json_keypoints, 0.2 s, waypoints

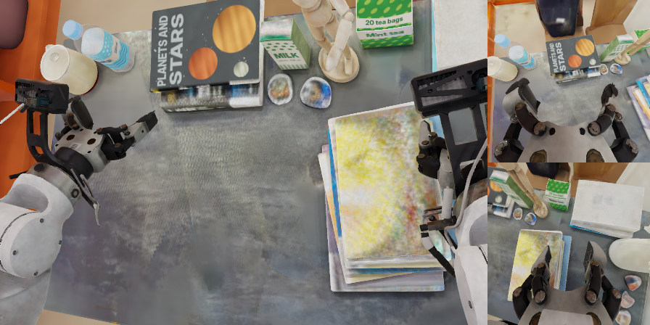R 432 -233 181, 71 19 -68, 23 -97 -3, 66. L 460 239 209, 81 -13 -58, -16 -99 1, 120. Camera 300 -203 754, 13 38 -91, 6 -92 -38
{"right": {"points": [346.6, -255.2, 261.7, 422.0, -190.9, 181.6, 442.0, -274.1, 179.4]}, "left": {"points": [362.8, 255.2, 277.6, 448.5, 169.9, 209.1, 470.7, 308.3, 208.0]}}

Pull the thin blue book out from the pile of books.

{"right": {"points": [332.4, -260.2, 257.5, 399.6, -211.1, 168.3, 412.1, -252.6, 165.5]}}
